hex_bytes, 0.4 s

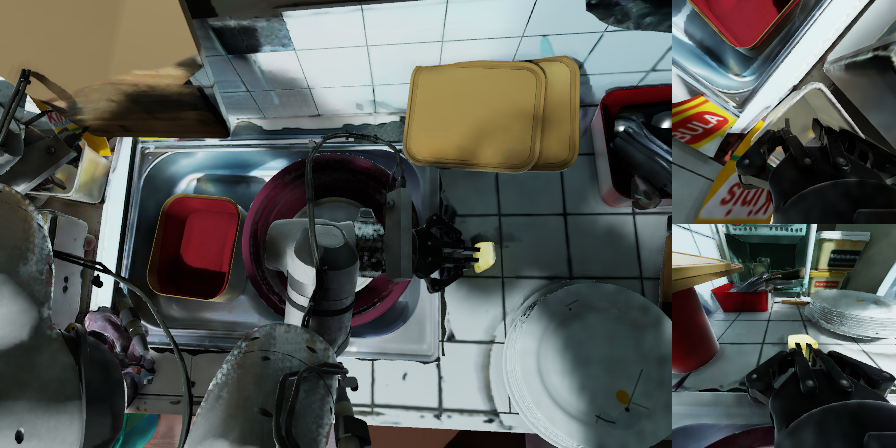R 123 785 132, 95 31 -2, -3 0 -100, 14. L -619 750 300, -4 100 -3, -77 -5 -63, 46. Camera 916, -14 96 24, 99 14 0

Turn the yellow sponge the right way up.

7AF803824800800800FFA7FF80480080380B8014C0
